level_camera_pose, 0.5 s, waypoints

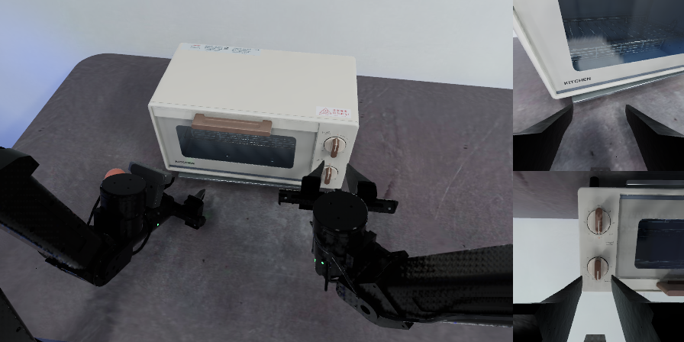R 129 455 388, 14 14 98, -99 2 14, 37. L -137 566 430, 40 41 82, 90 0 -44, 70. Camera 611, 0 77 64, 100 0 0
R532614347514514598401502514037 L466641357540541582590500456070

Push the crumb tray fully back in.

R532614347514514598401502514036 L467648361540541582590500456056
